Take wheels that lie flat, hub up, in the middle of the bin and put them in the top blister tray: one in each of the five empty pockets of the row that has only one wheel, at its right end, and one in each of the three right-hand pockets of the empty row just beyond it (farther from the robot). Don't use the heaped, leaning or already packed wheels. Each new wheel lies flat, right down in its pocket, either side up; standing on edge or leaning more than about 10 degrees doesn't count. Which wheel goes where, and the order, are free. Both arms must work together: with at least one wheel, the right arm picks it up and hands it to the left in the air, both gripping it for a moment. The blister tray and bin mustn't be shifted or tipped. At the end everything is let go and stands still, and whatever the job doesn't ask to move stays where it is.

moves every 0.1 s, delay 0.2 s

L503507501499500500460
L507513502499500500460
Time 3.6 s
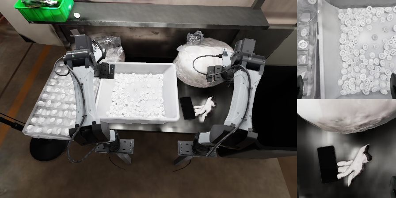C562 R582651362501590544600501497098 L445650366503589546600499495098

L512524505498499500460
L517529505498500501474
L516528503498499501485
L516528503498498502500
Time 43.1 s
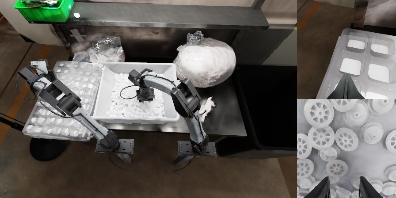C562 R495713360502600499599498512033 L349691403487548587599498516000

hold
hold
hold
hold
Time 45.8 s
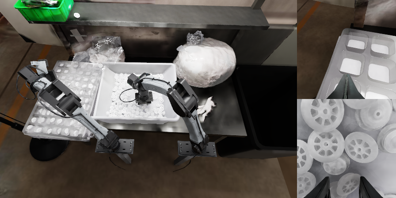C562 R493720359502600498599499512033 L349691403487548587599498516000

R499492501502500501507
R498485502503500503507
R498481503505496504500
R498477503506492505500
R498477504507485505500
R498480504507479504500
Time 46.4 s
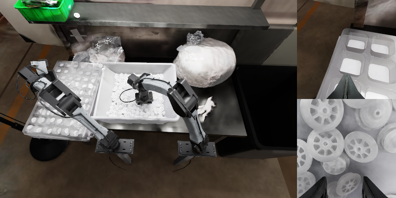C562 R493720359501600499599499512039 L349691403487548587599498516000

R499484502507475503500
R500487501506472502500
R500486501507471502500
R500486502507470502500
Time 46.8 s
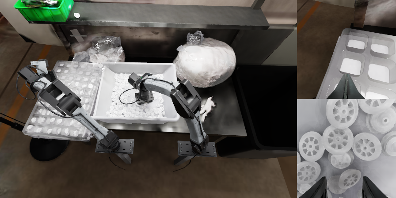C562 R493718359497600502596502530039 L349691403487548587599498516000

R500485502507470502500
R500485502507469502500
R500486502508469502500
R501486503508469502500
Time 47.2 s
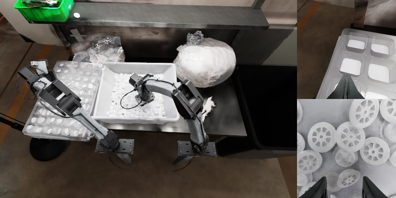C562 R493718359495600505584502554039 L349691403487548587599498516000

R502486502507470502500
R501486502507470502500
R500486502507470502500
R500486502507470502500
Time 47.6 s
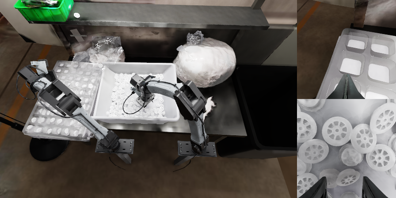C562 R494718359492599507568500574039 L349691403487548587599498516000

R500487502507470503500
R501487502507470503500
R501487502506470503500
R501486502506470503500
